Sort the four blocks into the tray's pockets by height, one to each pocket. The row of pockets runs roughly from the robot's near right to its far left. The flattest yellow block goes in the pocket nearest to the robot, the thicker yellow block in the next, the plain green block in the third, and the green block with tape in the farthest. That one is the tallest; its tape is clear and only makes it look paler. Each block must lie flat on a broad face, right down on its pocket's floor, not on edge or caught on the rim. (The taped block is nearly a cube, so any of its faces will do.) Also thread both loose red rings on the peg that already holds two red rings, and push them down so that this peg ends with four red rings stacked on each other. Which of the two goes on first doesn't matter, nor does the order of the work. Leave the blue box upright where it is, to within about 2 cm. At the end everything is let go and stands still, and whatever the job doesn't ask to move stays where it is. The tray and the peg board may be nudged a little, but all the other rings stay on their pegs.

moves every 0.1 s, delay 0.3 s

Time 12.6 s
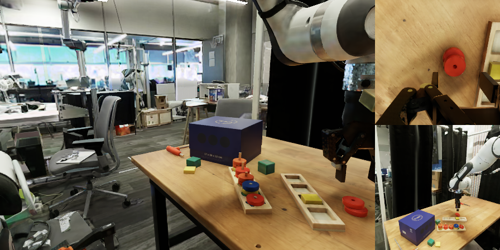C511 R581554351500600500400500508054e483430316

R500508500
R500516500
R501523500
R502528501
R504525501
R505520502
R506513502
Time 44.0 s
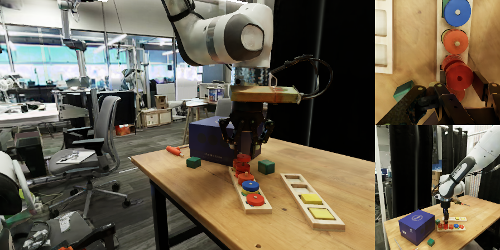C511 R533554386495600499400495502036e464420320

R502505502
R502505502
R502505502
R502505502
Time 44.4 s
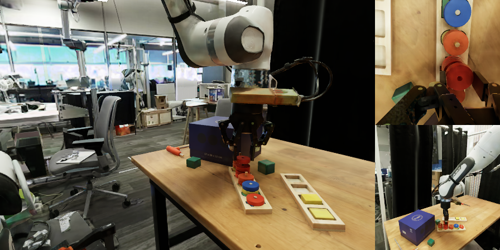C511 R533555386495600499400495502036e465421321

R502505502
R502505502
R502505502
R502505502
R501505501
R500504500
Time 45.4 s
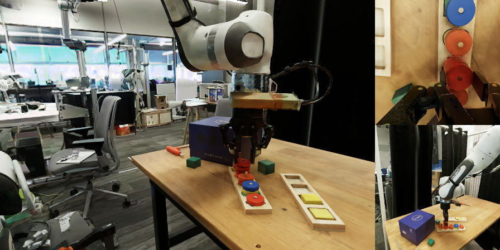C511 R534557386495600500400495502036e466422322

R499497499
R499497499
R499497499
R499497499
R499497499
R499497499
R499498499
R498499499
R498500498
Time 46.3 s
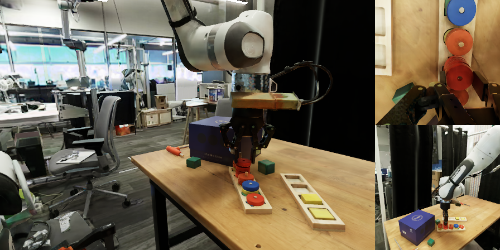C511 R534557387496600500400496502036e466422322

R498501498
R498501499
hold
hold
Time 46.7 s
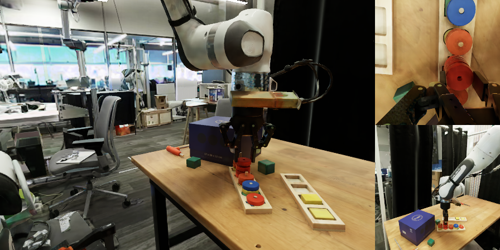C511 R534556387496600500400496502036e466421321

hold
R499503500
R499506500
R500506500
R500505501
R501504501500501499518
R502504502501501499518
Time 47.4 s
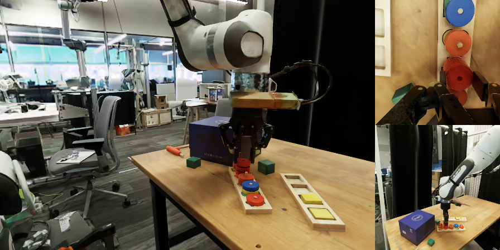C511 R534557386496600500400496502036e466421321

R502504502501500499518
R502503503501500499512
R501495502
R500487500
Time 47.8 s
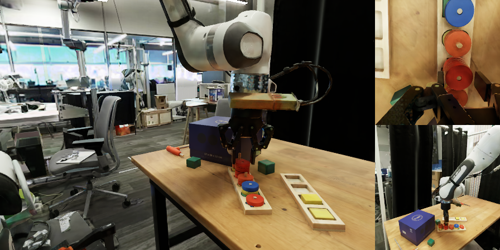C511 R533557386495600499400495502041e466421321

R495478505500502500500
R489471509500503500500
R472472523499512500500
R456475536499521500500
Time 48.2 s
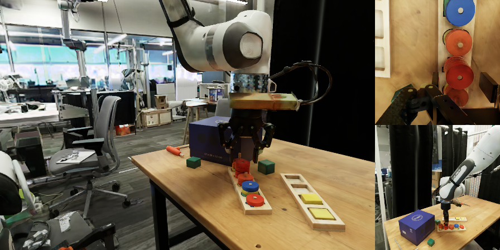C511 R534556386497600500400497503053e465421321

R440484546499531500500
R432491550498538500500
R435499545498537500500
R444504540498534499500
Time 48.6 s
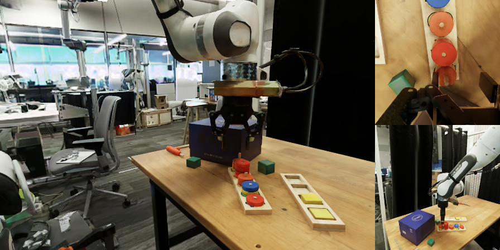C511 R527550394499600502401498517053e460419321

R460511529499526499500
R473517522499520499500
R488519513499513500500
R497520508500508501500
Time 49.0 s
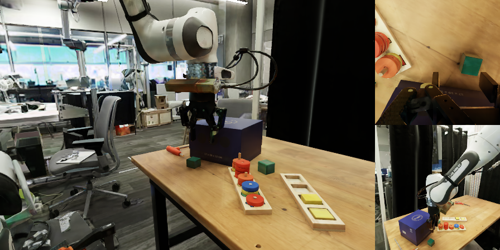C511 R509549408499600501412499547053e455418324

R503515505500504501500
R504510504
R504506503
R505503503
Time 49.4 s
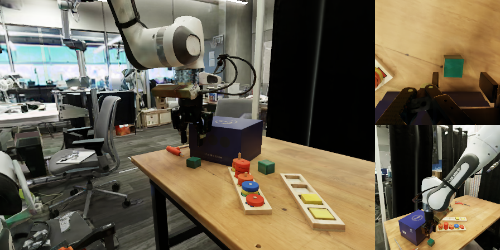C511 R501552413500600500421500561053e454419326

R505503503
R505503503
R504503503
R504502503
R503502503
R502501502
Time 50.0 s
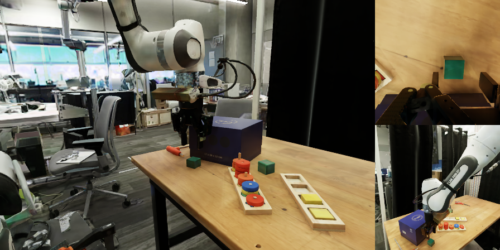C511 R501554413500600500422500562053e455420327

hold
hold
hold
R499499499
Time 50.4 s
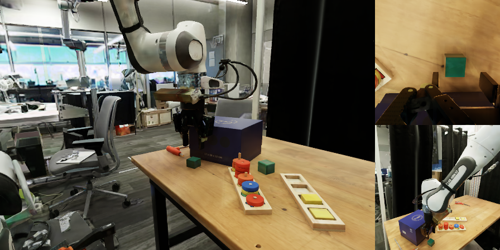C511 R502555414500600500422500563053e456421328

R499499499
R499499499
R499499499
R499499499
R499499499
R499507499
R499515499
R499523500
R499529501
R500528501
R500523501
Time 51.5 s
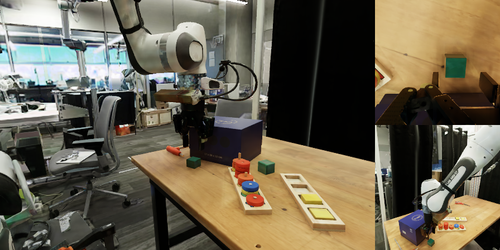C511 R502556414500600500422500562053e457421329

R501516501
R502510501
R502506501
R502504501
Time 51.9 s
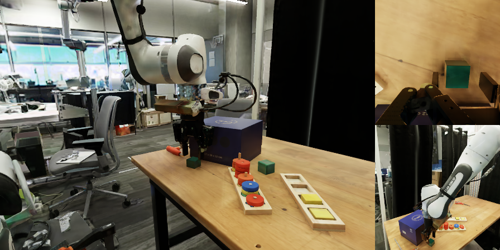C511 R501563414499600499421500562053e460424332

R502503501
R502503501
R502503501
R502503500
